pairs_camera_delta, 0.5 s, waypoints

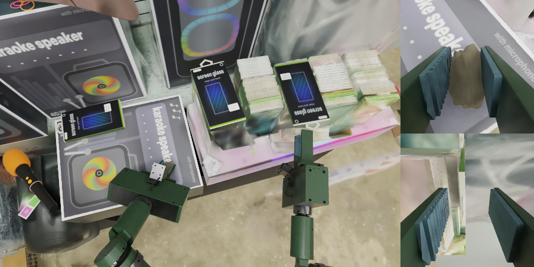R 233 12 620, 14 -94 33, 0 -33 -94, 35. L -84 88 684, 19 -34 92, 95 28 -9, 24. Base. Camera 713, 0 -35 -94

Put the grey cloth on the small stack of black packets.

R: position x=-1 y=+1 z=+2 rotation rx=-0.6 ry=+0.1 rz=+0.1 grip=+1 | L: position x=+1 y=-10 z=-25 rotation rx=+0.1 ry=+0.0 rz=+0.0 grip=-6 | base forward=+0 left=+0 turn_left=+0.0
